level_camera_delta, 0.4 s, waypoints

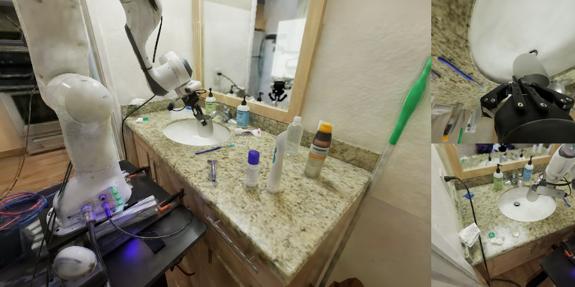R -53 319 869, 45 89 6, -5 -4 100, 6. Camera 383, 1 45 89, 100 -1 0

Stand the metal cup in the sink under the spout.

R507571554506510498494
